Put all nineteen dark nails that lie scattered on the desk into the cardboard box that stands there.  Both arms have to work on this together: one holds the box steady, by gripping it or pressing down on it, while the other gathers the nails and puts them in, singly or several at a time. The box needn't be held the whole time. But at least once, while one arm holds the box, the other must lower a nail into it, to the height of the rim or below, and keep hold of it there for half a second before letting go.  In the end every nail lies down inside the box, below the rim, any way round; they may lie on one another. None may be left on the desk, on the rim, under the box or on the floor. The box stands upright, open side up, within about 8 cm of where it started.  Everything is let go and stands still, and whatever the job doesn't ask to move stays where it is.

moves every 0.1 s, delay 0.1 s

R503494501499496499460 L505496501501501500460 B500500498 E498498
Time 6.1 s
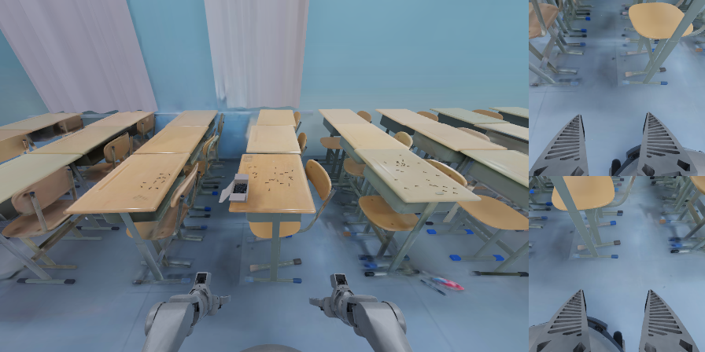C533 R561716347498588548600502500119e553609232 L447714349501587549600499500119e437608230 E500533

R506489502497492498460 L509492502502502500460
R517474507496488496460 L520481505503503499460
R525462510496486495460 L528473507504504499460
R532453513495484494460 L537466507504505500462
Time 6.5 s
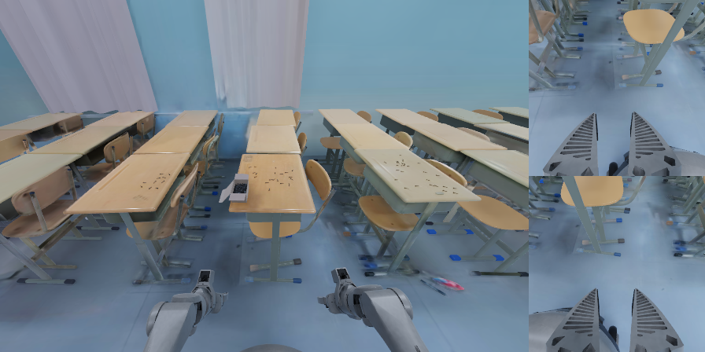C533 R565708348494590543599499515045e564609236 L455707351504585553600497496043e439608229 E500533

R534449513495483494477 L539463507504505500485
R537446515495481493494 L541461507505505499500
R538446515494480493500 L540462506505505499500
R543445515493479491500 L540462503505505500500
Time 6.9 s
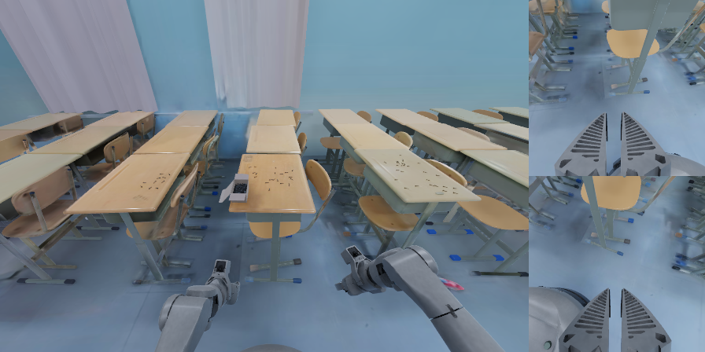C533 R573690351488594533591498540022e591601249 L472692354510581558599497488027e442608227 E500533

R551439517492478489500e595418561 L540461502506505500500
R564430523494477488500e579409558 L540461499506506499500
R564426531497479489500e555414546 L539462496506506499500
R552429532498480491500 L538462494506506500500
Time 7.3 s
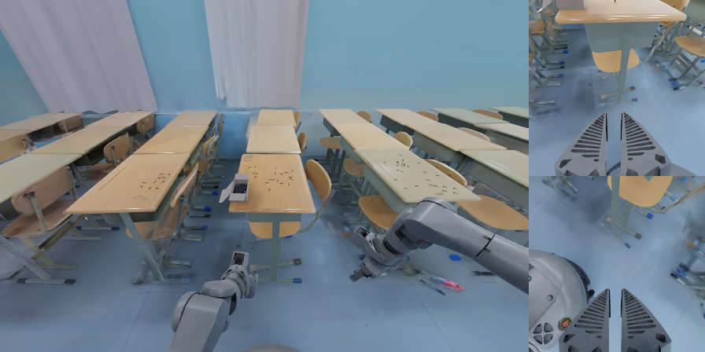C533 R587672350490598515572497569022e618577266 L490676355516576564598497479027e445608225 E500533

R541429534498481493500 L538462492506506500500
R536430532498482495500 L538462489506506499500
R532432529498482496500 L538463487505505499500
R529440524498484496500 L537464485505505500500
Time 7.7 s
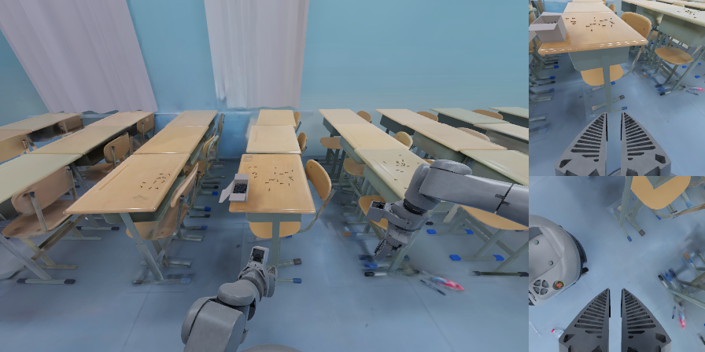C533 R602649358495600505551498586022e625557276 L507660350523570568596498470027e448608222 E500533

R526447519498485496500 L537463484505505500500
R518463513498488497500 L536464482505505500500
R512464520501490498500 L536464481505505499500
R504476516502494499500 L533468482504504499500
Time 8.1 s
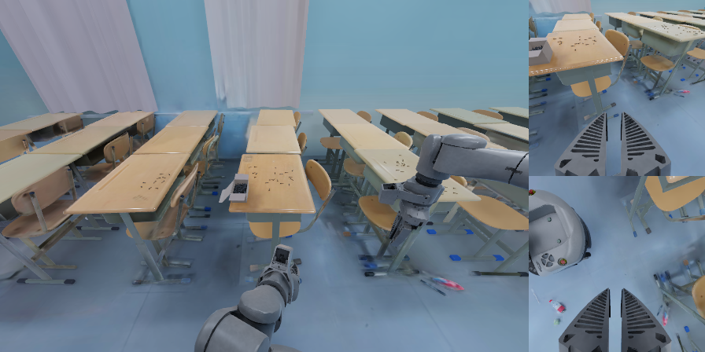C533 R610637360500600498534502594022e626547280 L523645343529564571593499463027e451607221 E500533

R499483514503498500500 L529471484504503500500
R499496504e500488503 L519479490503503500500
Re500487502 L511487494502502500500
R500490509 L504493498e504499496
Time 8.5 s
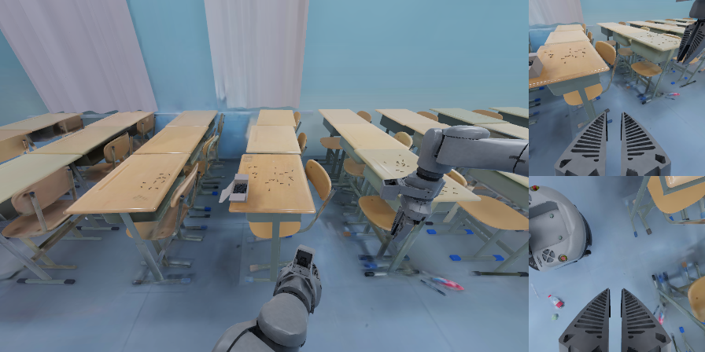C533 R610634362500600499533501594022e626542281 L533637338533561572591500459027e454607220 E500533

R499494506 L501497500e503498495
L502500499
hold
hold
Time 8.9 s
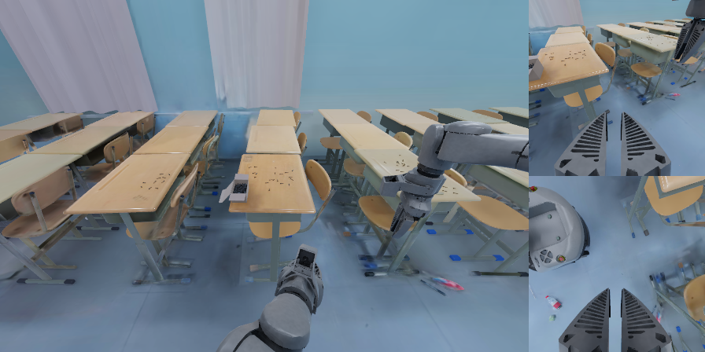C533 R610633363500600500533500594022e626541282 L532636338532561572591501459027e455607220 E500533

R499498501
R500499501
hold
hold
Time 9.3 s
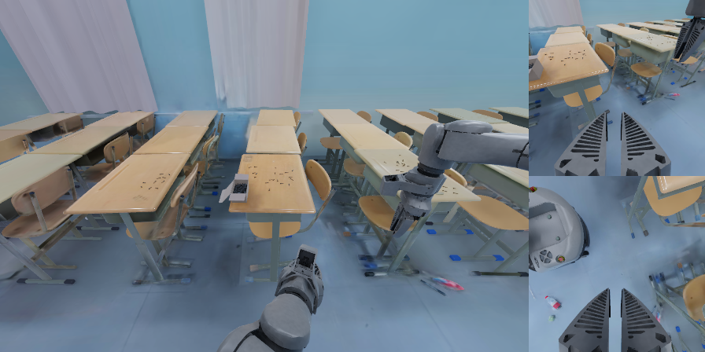C533 R610633363500600501533499594022e626540282 L533636338532561572591501459027e455607220 E500533

hold
B505500503
B510499506
B515499508
B519499508
B521499509
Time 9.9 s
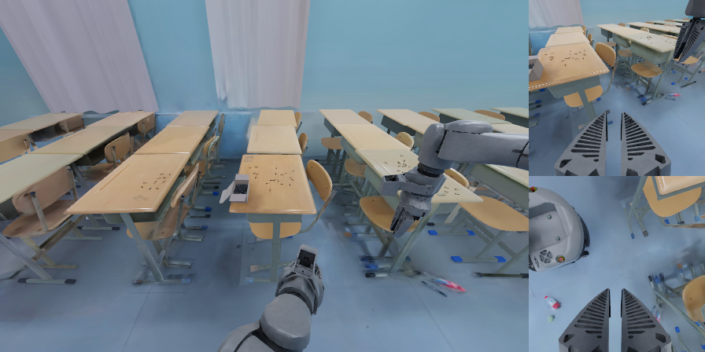C533 R610633365500600501532499595022e626540284 L532636340532561573591501459027e455607220 E500533

B522498510
B522498510
B522498510
B522498510
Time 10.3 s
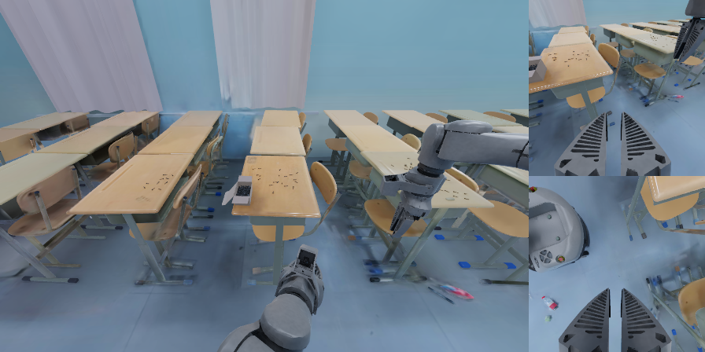C533 R611634364500600501532499595022e628541283 L534637339531561573592501460027e457608219 E500533

B522498510
B522497510
B522497510
B522497510
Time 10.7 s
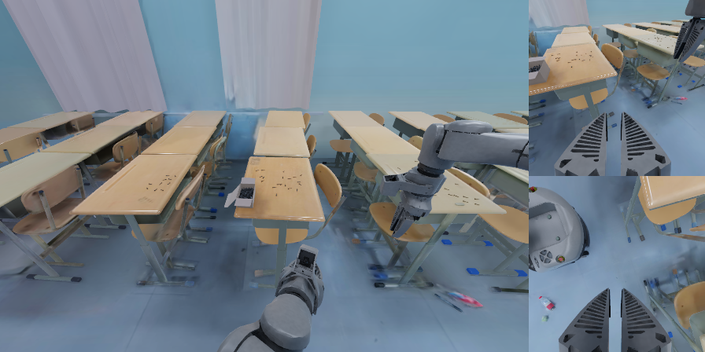C533 R610631364500600501532500595022e626539283 L532635339532561573591501459027e455605220 E500533

B522497510
B522498510
B522498510
B522498510
